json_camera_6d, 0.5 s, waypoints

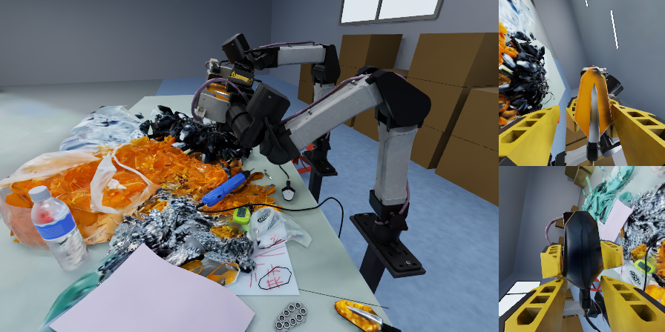R -35 -189 625, -12 69 -71, -32 65 69, 44. L -61 -178 613, -36 -62 69, 32 -78 -54, 70. Camera 503, -1 -87 -49
{"right": {"position": [-0.035, -0.189, 0.625], "rotation": [-0.941, -0.309, -0.138, -0.316, 0.653, 0.688], "gripper": 0.044}, "left": {"position": [-0.061, -0.178, 0.613], "rotation": [-0.877, -0.026, -0.480, 0.318, -0.782, -0.537], "gripper": 0.070}}

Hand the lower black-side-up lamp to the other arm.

{"right": {"position": [-0.035, -0.189, 0.625], "rotation": [-0.941, -0.309, -0.138, -0.316, 0.653, 0.688], "gripper": 0.033}, "left": {"position": [-0.064, -0.180, 0.611], "rotation": [-0.867, -0.027, -0.497, 0.330, -0.779, -0.533], "gripper": 0.071}}
